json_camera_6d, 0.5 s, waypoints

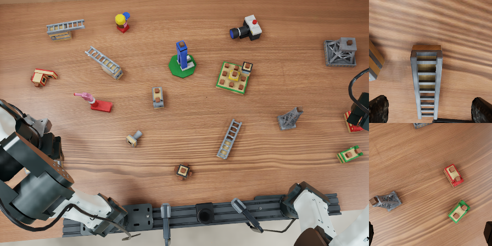R 422 -19 631, 21 -22 95, 92 38 -12, 95. L -389 107 824, 7 52 85, 98 -21 4, 63. Camera 883, -1 -31 -95
{"right": {"position": [0.422, -0.019, 0.631], "rotation": [0.337, -0.897, -0.286, 0.917, 0.381, -0.115], "gripper": 0.095}, "left": {"position": [-0.389, 0.107, 0.824], "rotation": [-0.200, -0.828, 0.524, 0.977, -0.209, 0.042], "gripper": 0.063}}

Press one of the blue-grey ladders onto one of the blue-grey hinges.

{"right": {"position": [0.421, -0.011, 0.637], "rotation": [0.350, -0.897, -0.270, 0.911, 0.393, -0.125], "gripper": 0.095}, "left": {"position": [-0.392, 0.111, 0.827], "rotation": [-0.202, -0.816, 0.541, 0.976, -0.210, 0.048], "gripper": 0.062}}
